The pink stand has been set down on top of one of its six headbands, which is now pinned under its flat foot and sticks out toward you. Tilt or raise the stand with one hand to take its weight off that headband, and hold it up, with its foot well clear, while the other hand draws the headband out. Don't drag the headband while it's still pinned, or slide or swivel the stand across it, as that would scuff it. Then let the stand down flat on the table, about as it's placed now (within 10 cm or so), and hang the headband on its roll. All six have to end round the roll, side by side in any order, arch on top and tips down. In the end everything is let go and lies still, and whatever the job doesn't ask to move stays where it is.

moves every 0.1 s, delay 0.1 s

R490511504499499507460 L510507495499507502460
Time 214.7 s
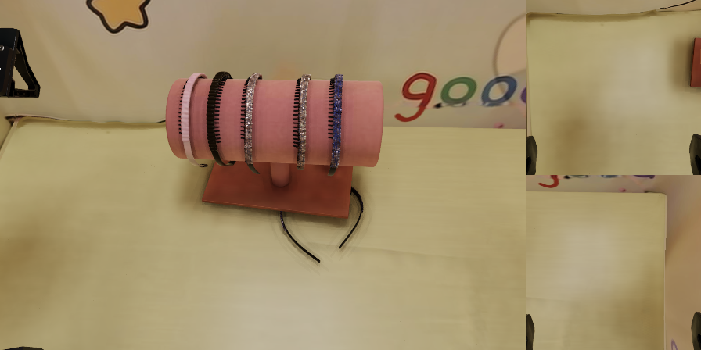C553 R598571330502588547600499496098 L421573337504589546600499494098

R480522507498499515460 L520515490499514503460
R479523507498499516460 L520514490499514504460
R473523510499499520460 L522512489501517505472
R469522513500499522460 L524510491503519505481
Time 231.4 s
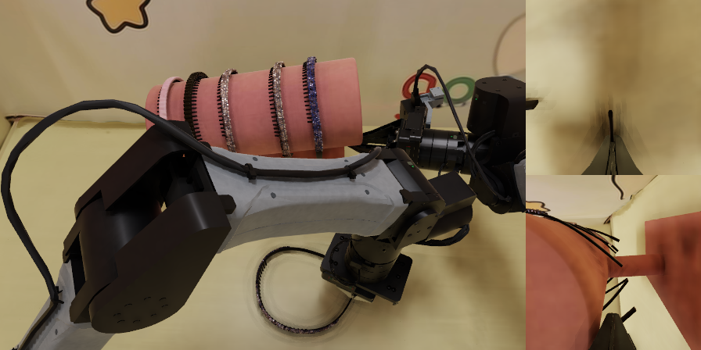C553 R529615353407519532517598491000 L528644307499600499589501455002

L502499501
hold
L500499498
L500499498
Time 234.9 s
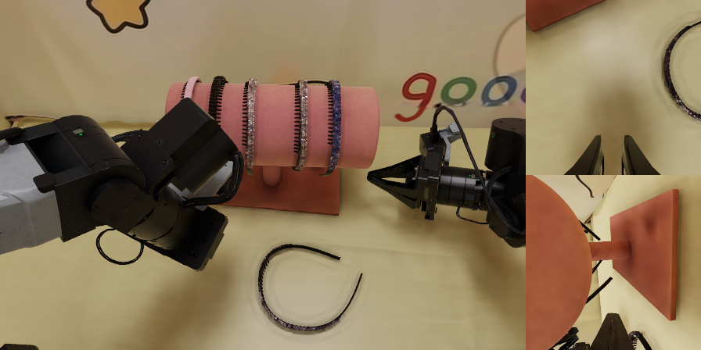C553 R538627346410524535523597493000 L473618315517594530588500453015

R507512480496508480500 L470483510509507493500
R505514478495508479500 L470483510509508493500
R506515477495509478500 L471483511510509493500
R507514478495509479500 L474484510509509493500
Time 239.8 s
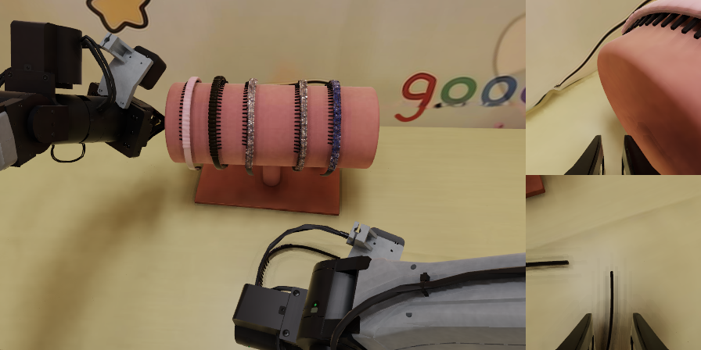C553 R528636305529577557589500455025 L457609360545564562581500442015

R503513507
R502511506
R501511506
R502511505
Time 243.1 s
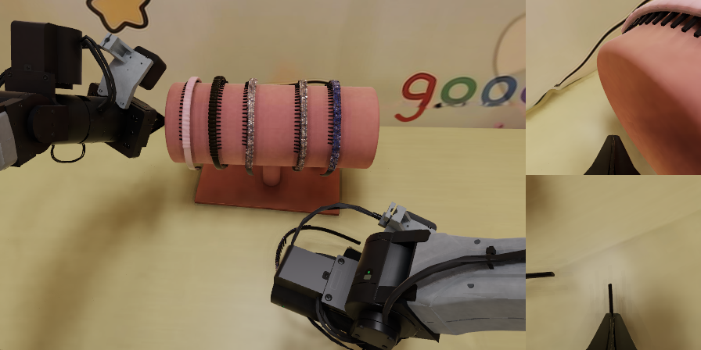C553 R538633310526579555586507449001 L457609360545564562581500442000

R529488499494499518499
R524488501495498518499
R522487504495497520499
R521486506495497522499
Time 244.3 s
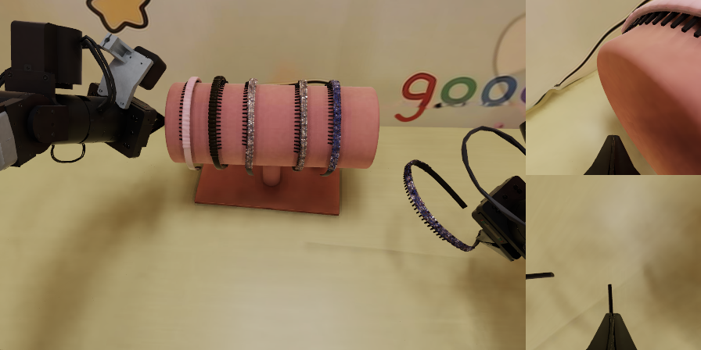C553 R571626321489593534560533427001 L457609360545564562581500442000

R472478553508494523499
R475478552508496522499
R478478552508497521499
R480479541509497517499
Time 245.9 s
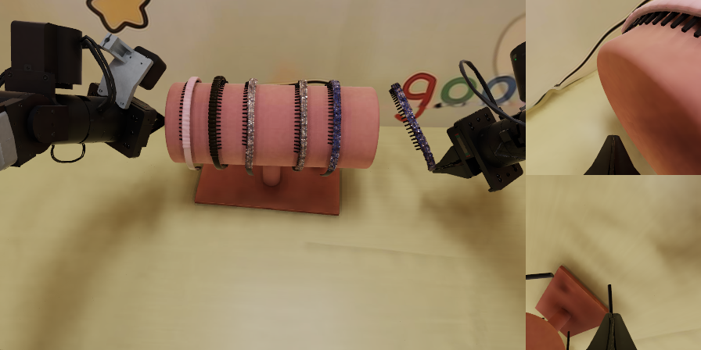C553 R562624347457585530542549423001 L457609360545564562581500442000

R491484515509497505499
R491484515509497505499
R491484515509497505499
R492485513508497504499
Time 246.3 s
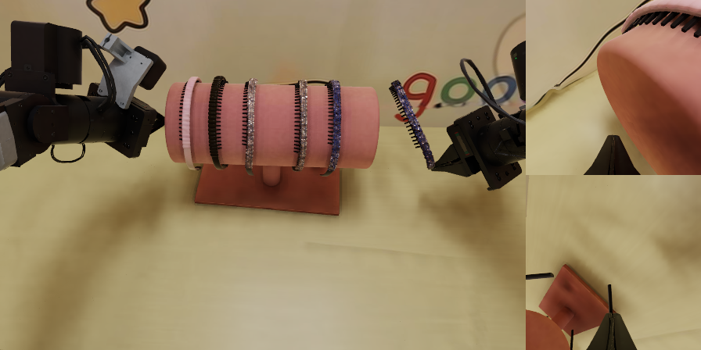C553 R561623348456584532541551424001 L457609360545564562581500442000

R494489510506498503499
R497493505504498502499
R498497502
hold
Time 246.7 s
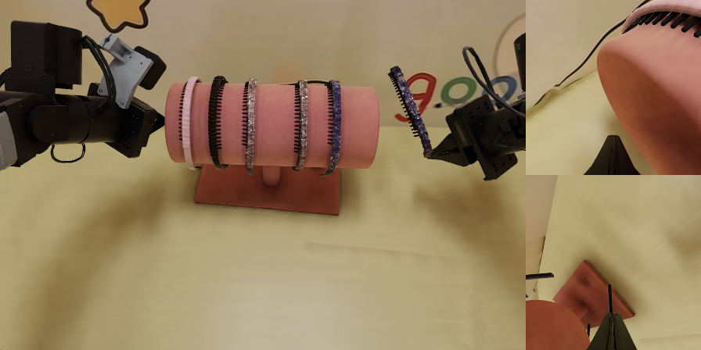C553 R559620351452580536540556428001 L457609360545564562581500442000

hold
hold
hold
R488500499 L504500499
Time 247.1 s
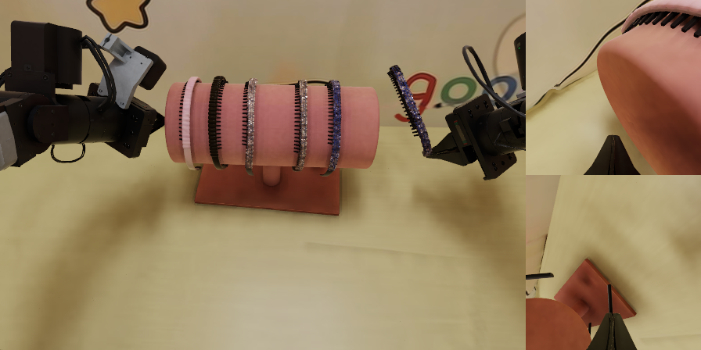C553 R559620351451580536541557429001 L457609360545564562581500442000

R476500500 L507500498
R468500500 L511500497
R466501501 L511500497
R472505501499506502499 L507500498
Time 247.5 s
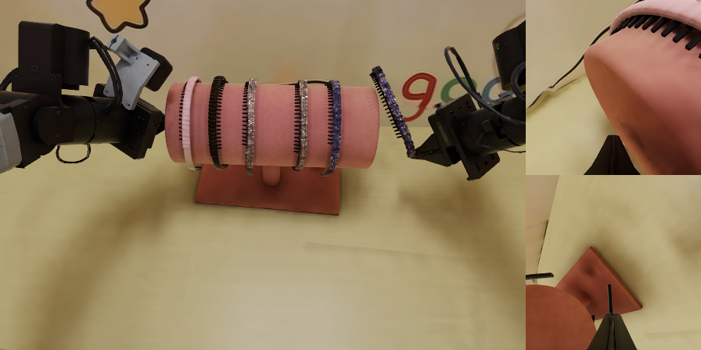C553 R551620351450579534543557430001 L460609359545565561580500441000

R477510501499508505499 L502499500
R482516499499509509499
R484522495498508512499
R481520494498507515499
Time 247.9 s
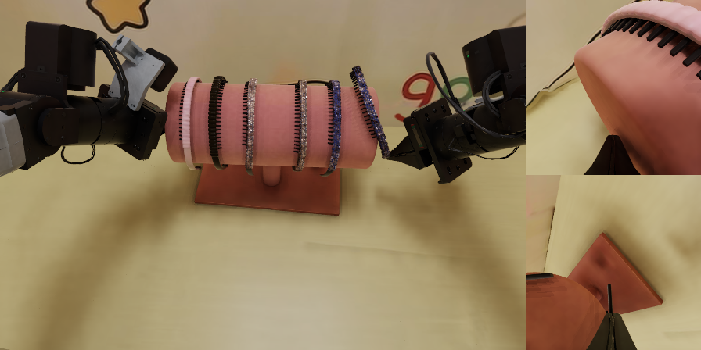C553 R544623350447576537535560428001 L460609359545565561581500441000

R477514496500506517499
R481507498501505513499
R482505499501504513499
R483505499500504513499
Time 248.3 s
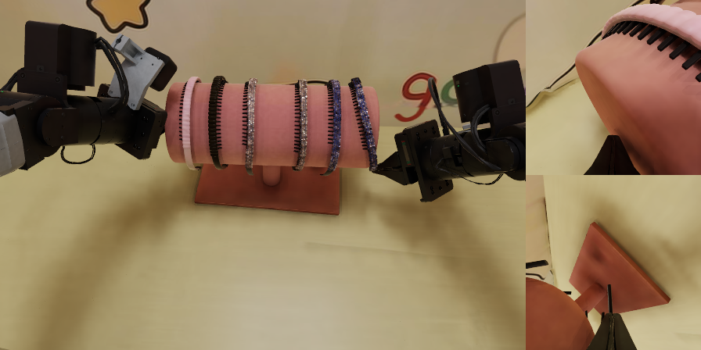C553 R539626349440569540525564427001 L460609359544565562581500442000

R483506498500503513499
R486505498499502510499 L501502499
R487506497499502509499 L501502499
R488506497499502508499 L501502499
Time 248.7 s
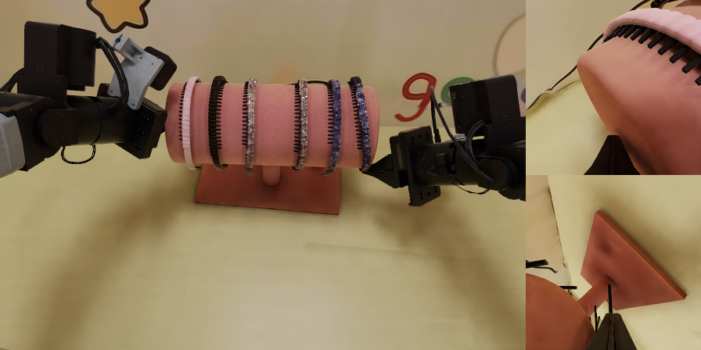C553 R536627349435563543516566427001 L460609359544564562581500442000

R486506497500502509499
R485506497500502510499
R485505497500501510499
R487503497500500508499
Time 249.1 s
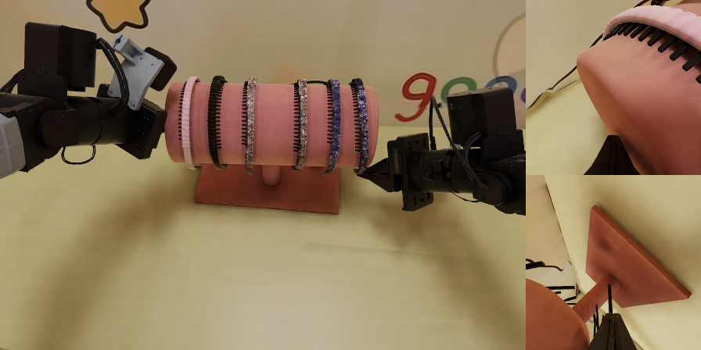C553 R534629349432558545509567426001 L460609359544564563582501442000

R490502497500499505499 L501501499
R491500497500499504499 L501500498
R492500497500499503499 L502500498
R492500497501499503499 L502500498
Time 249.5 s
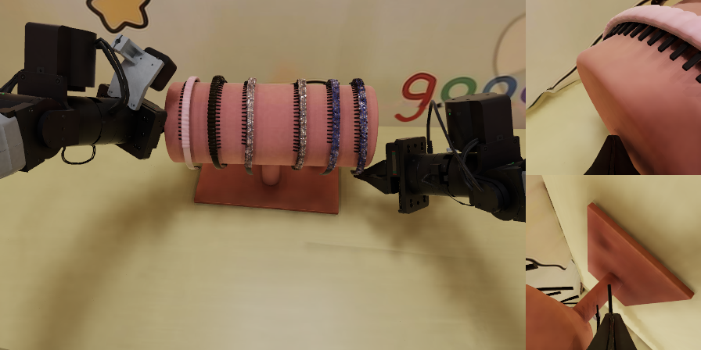C553 R533629349431557545506567426001 L460609359544564563582501442000

R492500497501499503499 L501500499
R493500498 L501500499
R494500498 L502500498
R495499499 L502500498
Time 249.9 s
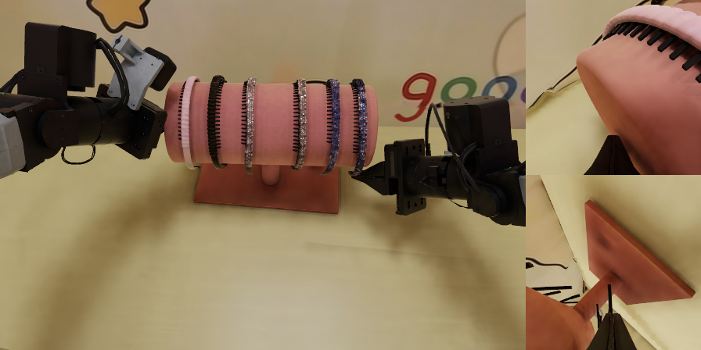C553 R532630348430555545505567426001 L460609360544564563582501443000

L502500499
L501500499
L501501499
L501501499
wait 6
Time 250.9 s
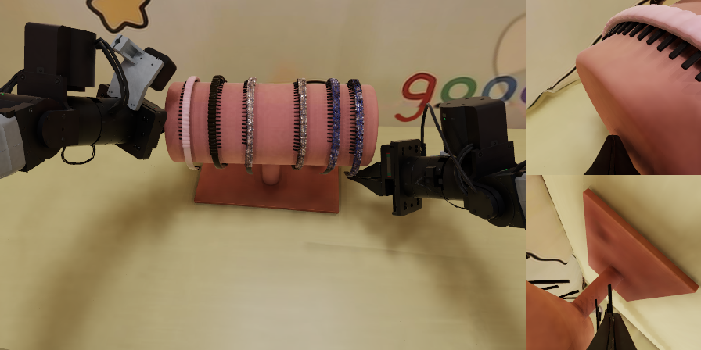C553 R531629348429554545505567426001 L460609359544564563582500442000

R503504503502500499514
R504506507505500499507
R507512514509500499500
R509517520512501499500 L498500501
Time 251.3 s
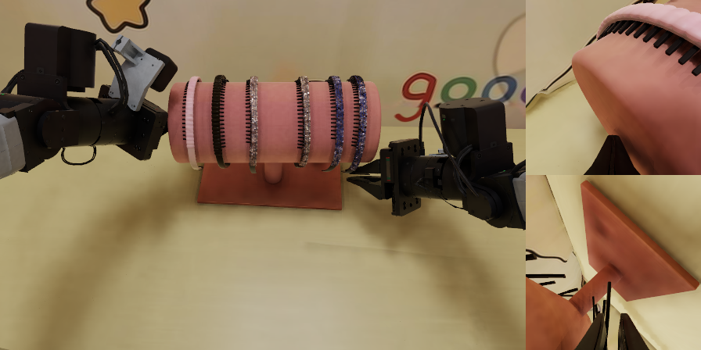C553 R530630349427551546507572431007 L461609359547564561580498441000

R519520522513503498500 L486500497
R525517522513504498500 L475499493500497502500
R521508515510503499500 L475499493
R519498510507502499500 L478496488501495502500
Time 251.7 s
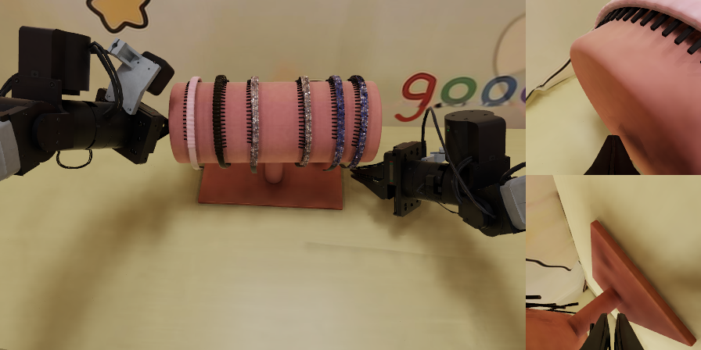C553 R535636355428547552507579438007 L459609357547564560580497440000

R518495504503501500500 L486496484501494502500
R520497500 L488497482500493503500
R519498498 L488496486500492503500
R515498497498502499500 L486499491500491503500
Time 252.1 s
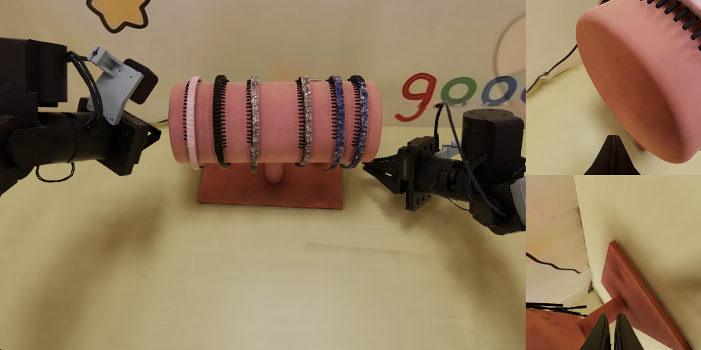C553 R540634357428543554506582444007 L457607351547563562581497441000

R512497496497502499500 L486502492499491503500
R512498496496502499500 L486503494499491504500
R513499496496502499500 L487501495499491504500
R513501496496503499500 L487500495500491504500
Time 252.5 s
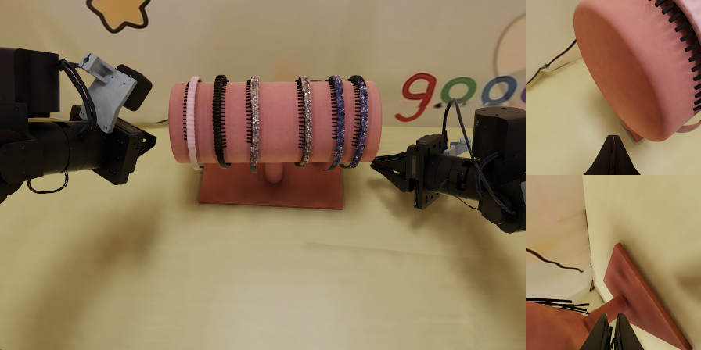C553 R542633357427542555507583445007 L456606347546563563582497443000

R513500496496503499500 L487501495500491504500
R510501496496503499500 L487501498500492504500
R508501496495503500500 L488502502500493504500
R506502496495502500500 L488503504500493504500
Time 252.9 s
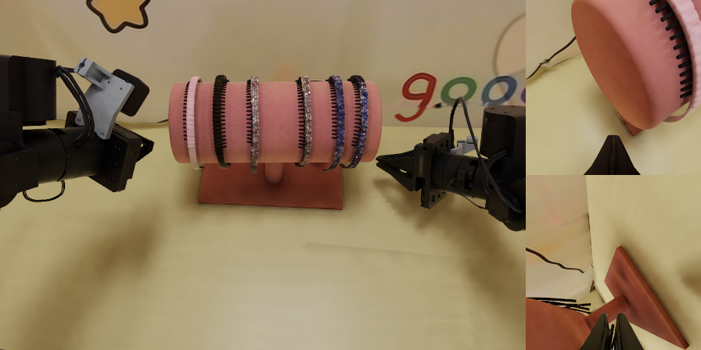C553 R544632357428542555507584446007 L456606345544563564583497445000

R506503496495503500500 L488502505500493504500
R506503497495503499500 L489502505500493503500
R506503497495503499500 L489502504500494503500
R506502498496503499500 L490501504500495503500
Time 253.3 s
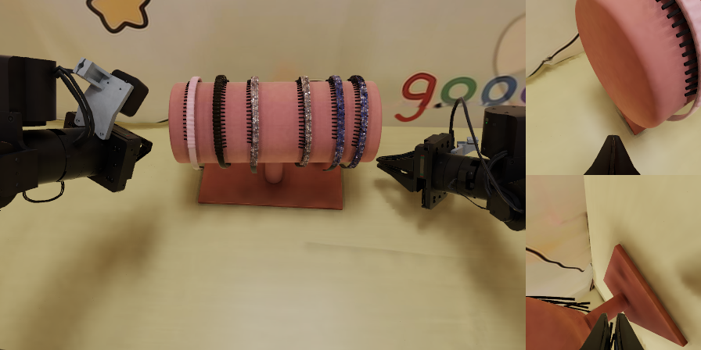C553 R544632357427542554507583444006 L455606345543563564584498446000

R505502499497503499500 L493501503500496502500
R503503500498502499500 L495501502500497502500
R502503500 L498500501
hold
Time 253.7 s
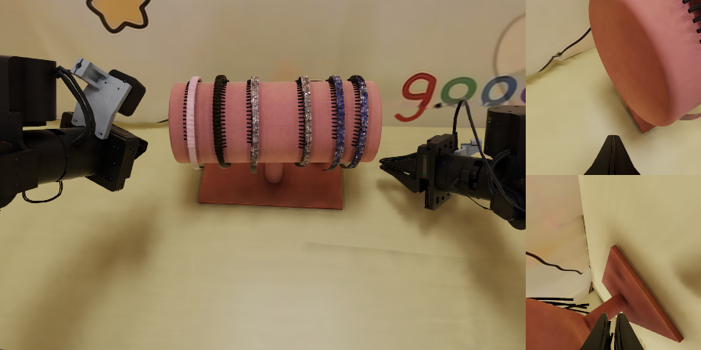C553 R545633356428544554507581442006 L453607346539565566586500450000

hold
hold
hold
R508488495500500501540 L501492487500496499540
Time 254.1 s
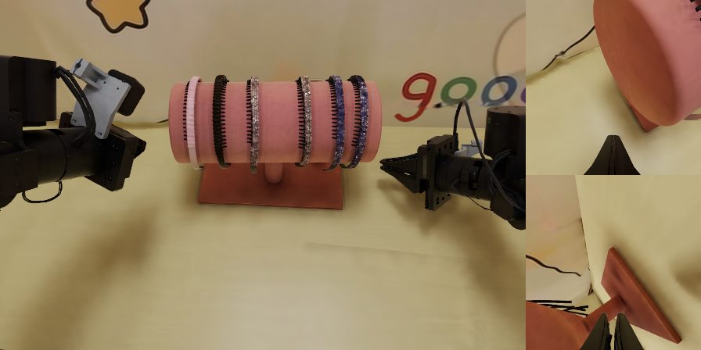C553 R546633356429545554507581442006 L453607346538565566587500451000

R516477490500500501540 L500486474500491499540
R520468486501500501525 L500481465500488499536
R512473487 L498488472499488500512
R507483484499496500500 L494498477496487501506
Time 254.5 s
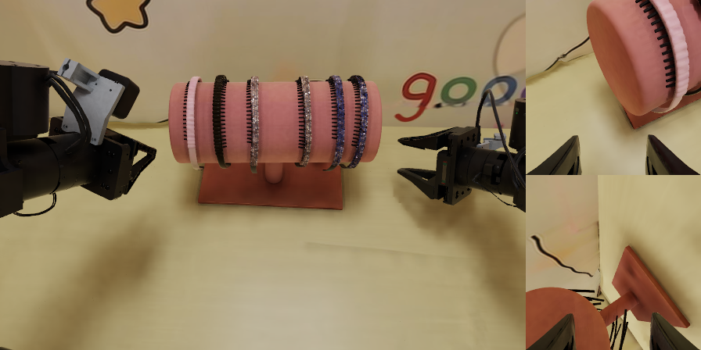C553 R552625355431543559504582443048 L454600338535561571589501455046

R505492483496495500500 L492502480495488501500
R507492485497495500500 L493500481496489501500
R505488488499495500500 L493495483498490501500
R503488491500495501500 L495494487499491501500
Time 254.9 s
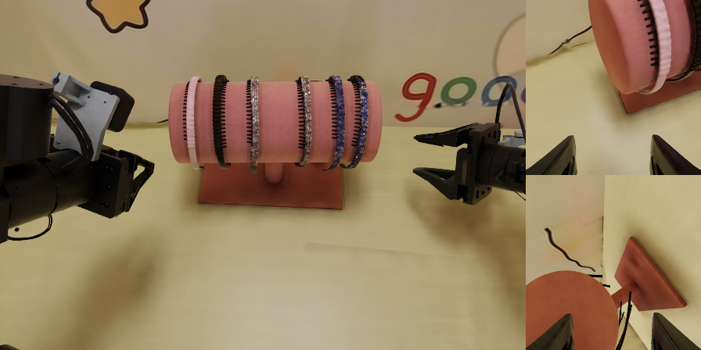C553 R556621351431545557504581442049 L454599332529564572593499463048

R501488494500495501500 L495495491499492501500
R500486496501496501500 L495492493500493500500
R500485498502496501500 L495489494501493500500
R500483498503496501500 L497487494502494500500
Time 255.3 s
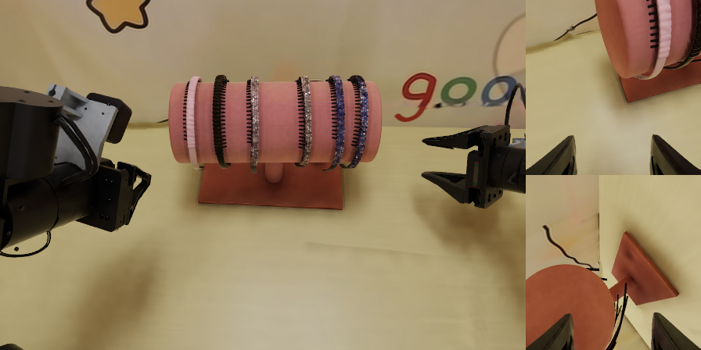C553 R558620348431546556504579439049 L453600327524566572595500469048

R501483499503496500500 L498487494502494500500
R500486500503496500500 L497489497502495500500
R498488501503496501500 L496491500502496500500
R497491501503496501500 L496491502502497500500
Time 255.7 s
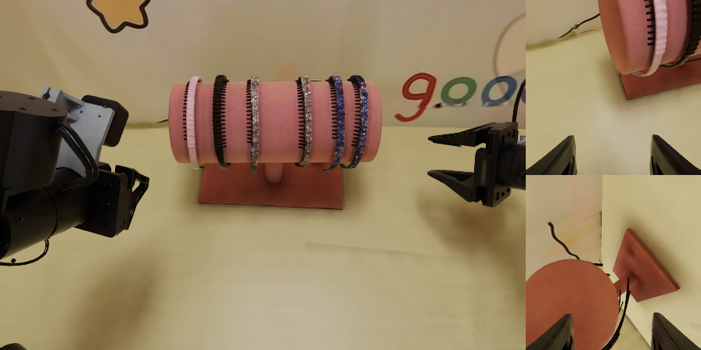C553 R559618348431546555505579439049 L453598325522565573596500472048

R496491502503497501500 L498491502
R496491502504497501500 L499492502
R496491502503497501500 L499491502
R497491502503497501500 L500493502
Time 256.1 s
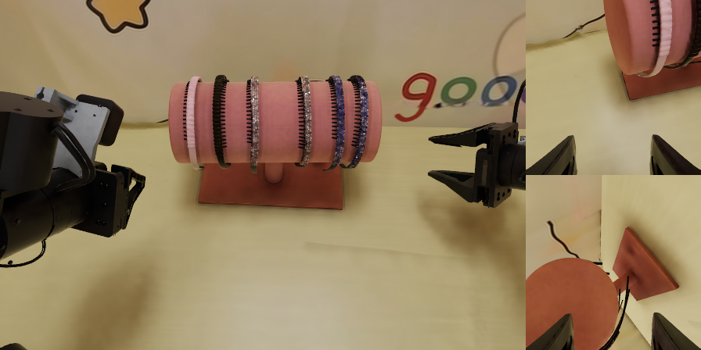C553 R559617348430546555505579439049 L453597325520564574596500473048

R498492503503498500500 L500496501
R498496501
hold
hold
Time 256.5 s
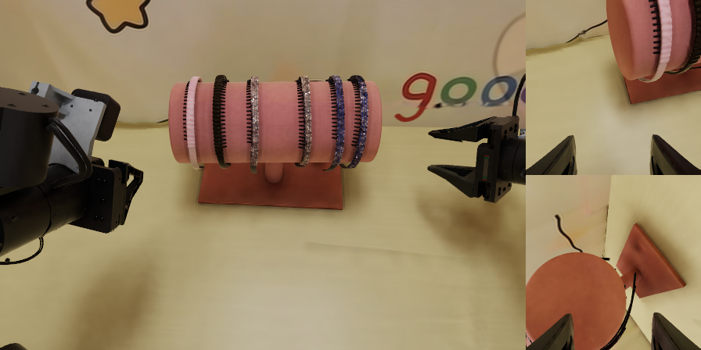C553 R558615348429544555506581442049 L452596326520564574597500474048

hold
hold
hold
hold
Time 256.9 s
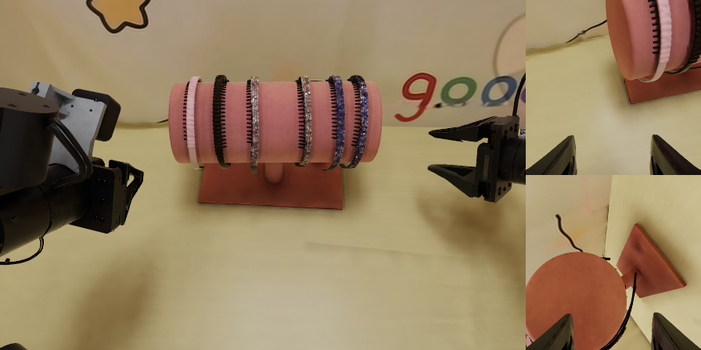C553 R558615348429544555506581442049 L453596325520564574597500474048

hold
hold
hold
hold
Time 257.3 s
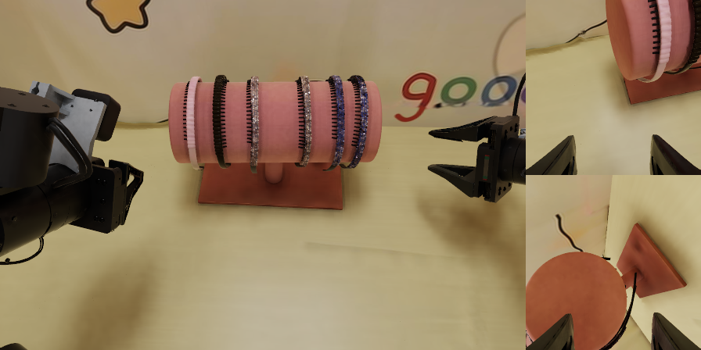C553 R558615348429544555506581442049 L453596325520564574597500474048

hold
hold
hold
hold
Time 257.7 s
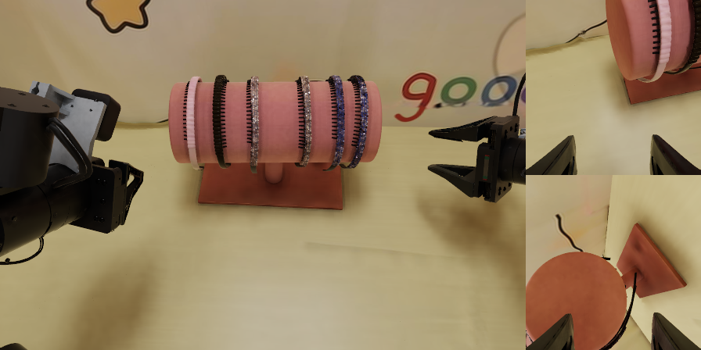C553 R558615348429544555506581442049 L453596325520564574597500474048

done
